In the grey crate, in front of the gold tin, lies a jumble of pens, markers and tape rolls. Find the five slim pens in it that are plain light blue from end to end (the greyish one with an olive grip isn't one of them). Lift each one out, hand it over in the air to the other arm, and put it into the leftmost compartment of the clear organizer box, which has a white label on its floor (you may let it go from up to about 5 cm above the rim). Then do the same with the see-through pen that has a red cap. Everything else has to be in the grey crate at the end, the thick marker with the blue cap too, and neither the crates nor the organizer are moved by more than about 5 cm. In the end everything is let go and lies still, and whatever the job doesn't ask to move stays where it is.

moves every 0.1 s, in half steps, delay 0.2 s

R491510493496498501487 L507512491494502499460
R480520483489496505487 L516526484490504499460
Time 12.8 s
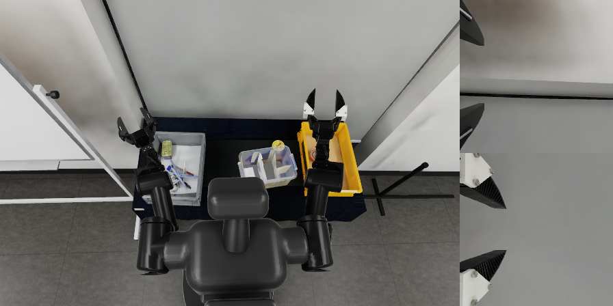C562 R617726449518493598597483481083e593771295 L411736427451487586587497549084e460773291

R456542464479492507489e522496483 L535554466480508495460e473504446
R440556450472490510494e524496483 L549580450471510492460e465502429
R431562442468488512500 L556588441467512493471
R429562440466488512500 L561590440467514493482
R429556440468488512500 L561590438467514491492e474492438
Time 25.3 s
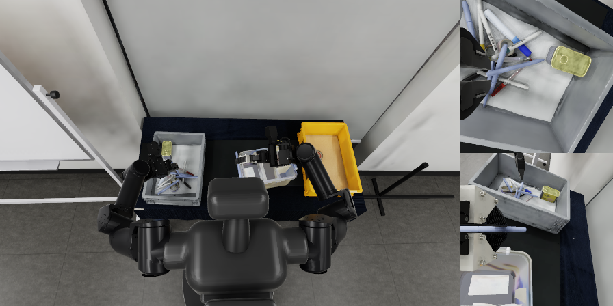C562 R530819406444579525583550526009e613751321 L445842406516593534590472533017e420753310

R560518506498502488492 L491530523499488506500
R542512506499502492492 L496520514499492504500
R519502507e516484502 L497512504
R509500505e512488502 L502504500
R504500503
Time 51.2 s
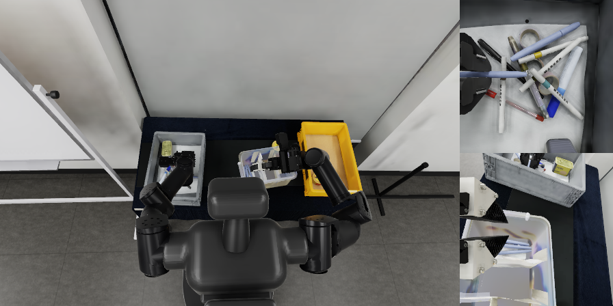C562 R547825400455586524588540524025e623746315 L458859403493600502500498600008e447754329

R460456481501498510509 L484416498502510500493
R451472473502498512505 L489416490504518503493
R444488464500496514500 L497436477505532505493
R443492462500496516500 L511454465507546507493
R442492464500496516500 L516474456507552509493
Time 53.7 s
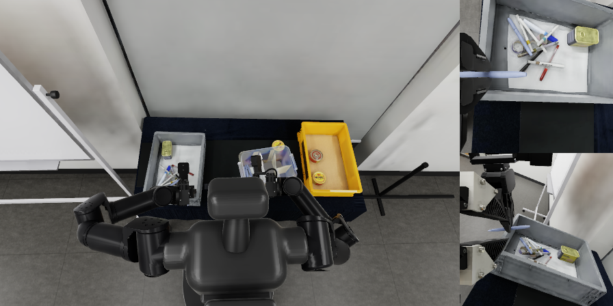C562 R491809369416551517554578533036e613762296 L466826370496593537600503504008e401733307

R490506503502502502500 L501496508497504494493
R479508507502504502500 L504492515496506487493
R454516514501508504500 L501482536493510475493
R438522526503512504500 L506476545491516462493
R435526519501510506500 L496468562491516460493
R439524516501508506500 L500470561487518460493
R454522514 L498472558489514464493
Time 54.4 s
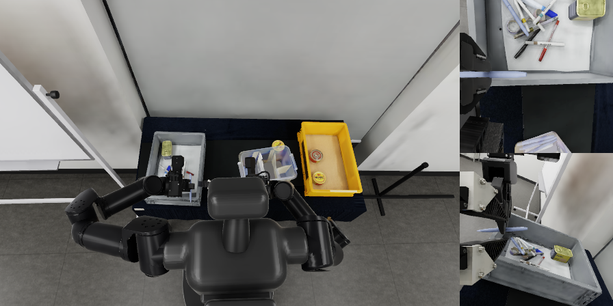C562 R481812374416548525554578531036e606766295 L470822375523593529597478492008e398727308

R459518507 L501474553490512466493
R463514503 L509478536495510475493
R464516499 L517480526498506482493
R471514492 L526482514500504486493
R478512487 L533480507499502490493
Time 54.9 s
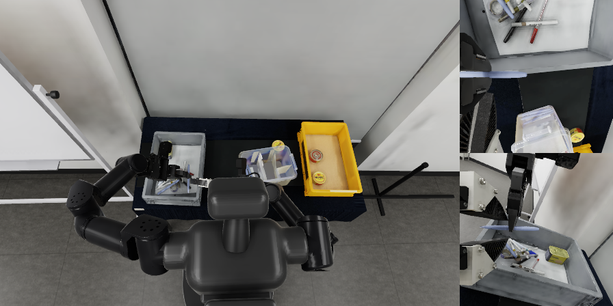C562 R472817379417546530554578530036e597769296 L467819385548586516587454485008e400725314

R482510481498496500463 L540478503501504490493
R484508482498496500463 L542478502502504488493
R488510482498496500470 L544478500500504488493
R493506489498498500486 L528488502
R495500493498498500493 L514492504
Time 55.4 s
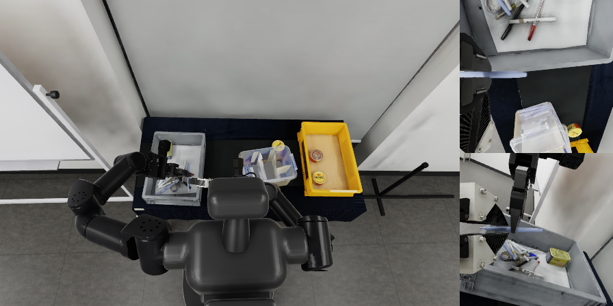C562 R469818379416546529554579530011e595769297 L469818386552584515585450484008e400725315

R495500493498498500493 L512492502
R495500493500498500493 L512492502
R495500493 L512494502
R495500493 L510492501500500498514
R495500491 L510494501500500498508
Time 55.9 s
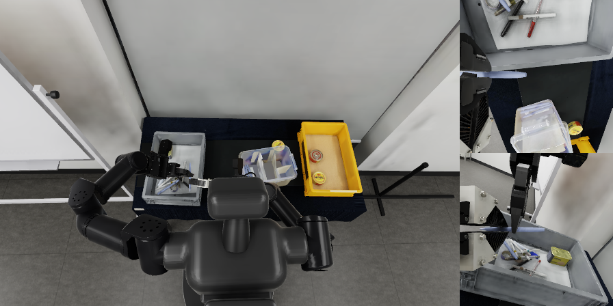C562 R469819379416547528554578530008e595769298 L470817386552584515585450484008e401725316

R495502491 L504484499500502498505
R495502491 L490478497
R514504498498500498493e517492508 L464478495501508504500
R538512505497500492493e527490512 L446482495505516509500
R585516526498500482493 L423518500507524519500
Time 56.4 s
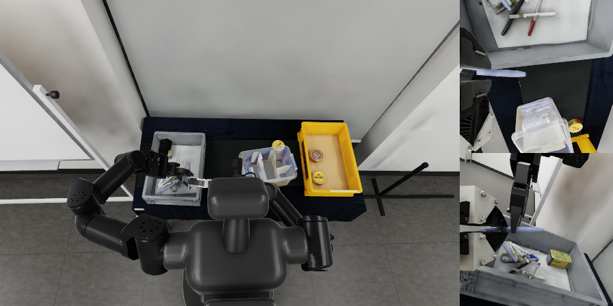C562 R468817378415546527553579530008e597769298 L469814385554583513584449481017e400724316

R609496543499502480493 L405556499506532527500
R631494558501504476493 L408570496504534529500
R634494554501502476493 L407568498506534529500
R636496555499502476493 L408570496506534529500e509512507
R638494557500504474493 L408570496506534529500e509516505
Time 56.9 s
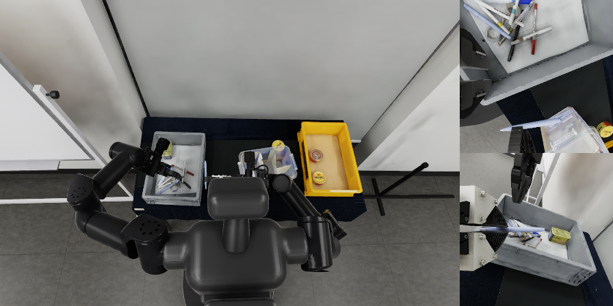C562 R491820383425561526566570528008e606764303 L453821385543590506582464455016e401722319

R638498555500504474493e536464529 L416572493504534527500
R636498551499502476493e532464529 L416574491504534527500
R636506543499502476493 L426574492506534527500
R634512538500504474493 L434574493506534529500
R612518523499504478493 L450566493505528525500
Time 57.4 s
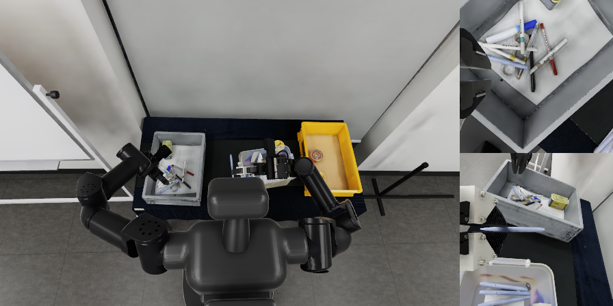C562 R525821393441577525580554526008e616755310 L436838385523597501567485428016e404725321

R591518514500502482493 L459556492504522519500
R562516506500500488493 L465540493502514514500
R540508505499502494493 L469528492501508510500
R518502504 L476514495501504508500
R510498503 L476508495501500506500
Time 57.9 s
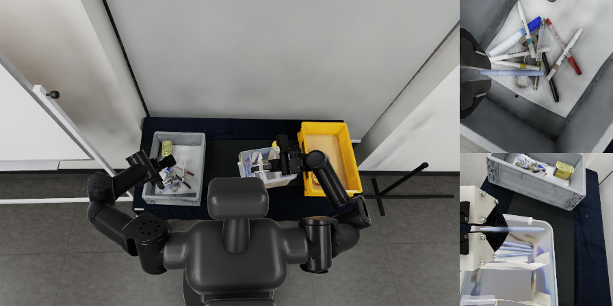C562 R547826397454585525588540525008e622749312 L429850385510600501551496414016e408729324

R504496503 L480506497
R503496504 L480506497
R503498504 L480506497
R503498504 L480504497
R504498503 L484504498
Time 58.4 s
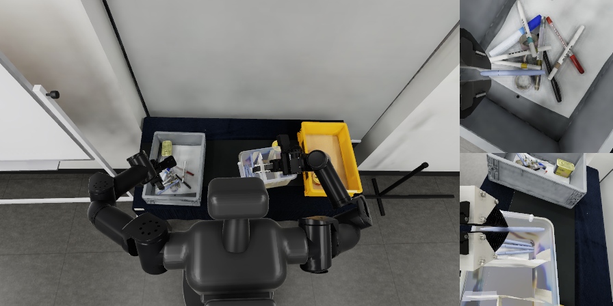C562 R549826397455586524588540524008e623748312 L429851385509600502550497414016e409730324

R504498503 L488502498
L494502499
hold
hold
hold
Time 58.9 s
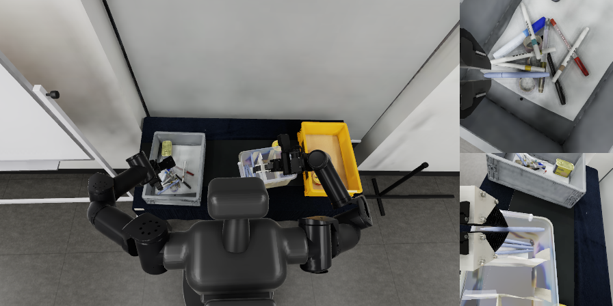C562 R549826397455586525588540524008e623748312 L427851384507600502551498414016e409730324

hold
R500512502 L500522498499500504500
R500524502 L502542498
R496520497 L507534495497500504500
R495522493 L500528498
R495524495 L502528502
R497524496 L502526498
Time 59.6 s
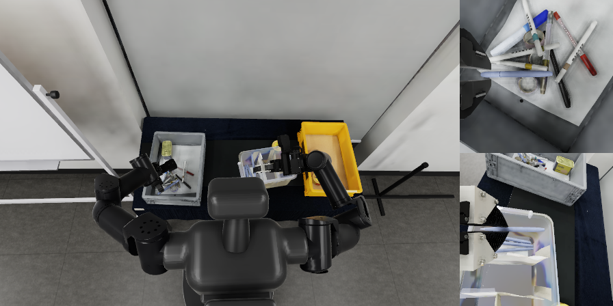C562 R550830398455585525589540524008e623748312 L426858384504600501551499414016e412734326

R495514495e504496503 L500522500
R495506495 L502518502
R499502496 L504516501
L504514501
L504514501
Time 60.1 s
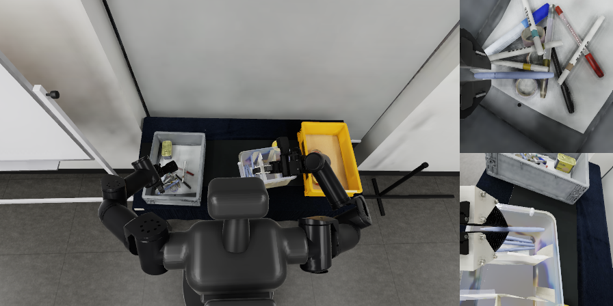C562 R550833398455586525589540524008e623748312 L426863384504600501551499414016e416737327

R496500497 L502514500
L502508498
R498498500500498500519 L502504498500500502484
R498500500500498500519 L504502501500500502484
R502500500500500498516 L508500501500500500491
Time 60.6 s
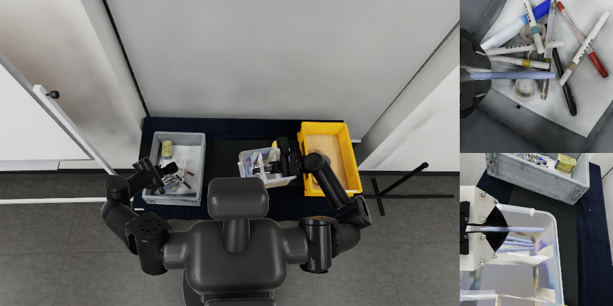C562 R549832397454586525588540524009e623748312 L426866384503600502551500414010e418739327

R502502498500500498508 L506500501500500498492
L504500501500500498492
L502500500500500500492
hold
hold
